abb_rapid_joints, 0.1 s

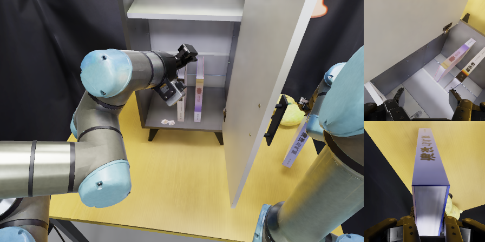R joints 63 -89 134 -165 -92 6, 505 -477 292, 43 -25 -87, 53 85 2, 35. L joints 19 -105 127 -167 -54 -77, 435 1 544, 78 -42 -47, -7 68 -73, 70. Camera -116 -4 908, 69 1 -73, 2 -100 0
T_ROB_R: MoveAbsJ [63.2,-89.3,133.9,-165.3,-92.2,5.6], vmax, fine, tool0;
T_ROB_R: g_MoveTo 35.3;
T_ROB_L: MoveAbsJ [19.4,-105.1,127.5,-167.4,-53.5,-77.5], vmax, fine, tool0;
T_ROB_L: g_MoveTo 69.5;

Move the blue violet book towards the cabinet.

T_ROB_R: MoveAbsJ [66.4,-97.5,132.1,-152.4,-97.4,15.5], vmax, fine, tool0;
T_ROB_R: g_MoveTo 0.0;
T_ROB_L: g_MoveTo 69.9;
